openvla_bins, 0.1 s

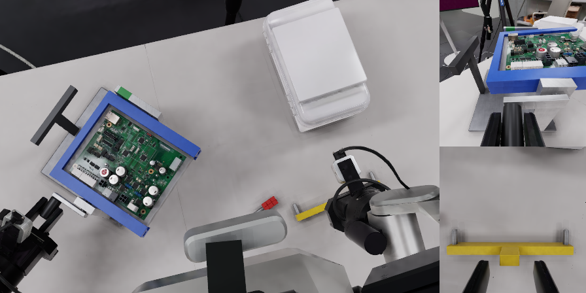R 259 113 1107, -10 -8 99, 92 -38 7, 46. L -317 118 1016, 51 -70 50, 84 54 -10, 22. Camera 1177, 0 -17 -98

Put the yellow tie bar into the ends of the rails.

128 128 133 128 128 128 133 128 128 128 128 128 128 0
